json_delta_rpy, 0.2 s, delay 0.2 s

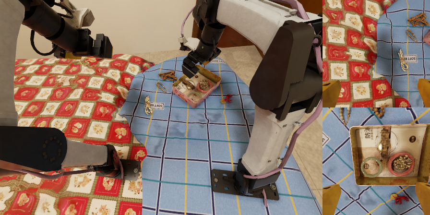R 381 -67 168, 10 14 -99, 78 -63 -1, 93. L 274 271 306, 46 -2 -89, 1 -100 3, 94. Camera -57 -5 562, 52 13 -84, 12 -99 -8

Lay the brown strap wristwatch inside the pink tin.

{"right": {"position": {"x": 0.7, "y": 0.3, "z": 0.2}, "grip": 1.00}}
